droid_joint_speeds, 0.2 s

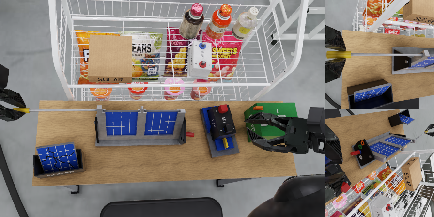R joints 30 -54 0 -131 -23 29 38, 329 -165 100, 32 72 -62, 91 -42 -1, 30. L joints 104 108 66 -62 30 -25 -63, 395 468 57, 0 -43 -90, -100 0 0, 13. Camera 133 204 854, 31 -15 -94, -5 -99 14

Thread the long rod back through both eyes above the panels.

[0.00, 0.00, 0.00, 0.00, 0.00, 0.00, 0.00, 0.66, -0.03, -0.03, 0.00, -0.14, -0.03, 0.10, 0.04, 1.00]
